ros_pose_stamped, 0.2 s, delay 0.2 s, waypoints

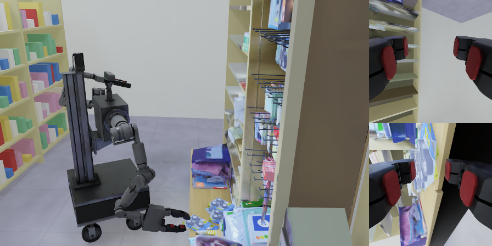R 409 -555 16, 93 -20 -31, -30 7 -95, 74. L 334 513 743, 95 2 -31, -2 100 1, 106. Base. Camera -352 -2211 1394, 39 86 -34, 91 -41 0
right_pose: {position: {x: 0.4090, y: -0.5546, z: 0.0165}, orientation: {x: -0.505, y: 0.631, z: -0.457, w: 0.372}}
right_gripper: {position: 0.0743}
left_pose: {position: {x: 0.3335, y: 0.5132, z: 0.7429}, orientation: {x: -0.005, y: 0.811, z: 0.011, w: 0.586}}
left_gripper: {position: 0.1060}
base: {forward: 0.0000, left: 0.0000, turn_left: 0.000}

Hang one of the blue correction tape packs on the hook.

right_pose: {position: {x: 0.4170, y: -0.5562, z: 0.0172}, orientation: {x: -0.506, y: 0.626, z: -0.461, w: 0.373}}
right_gripper: {position: 0.0395}
left_pose: {position: {x: 0.3336, y: 0.5138, z: 0.7421}, orientation: {x: -0.006, y: 0.812, z: 0.011, w: 0.584}}
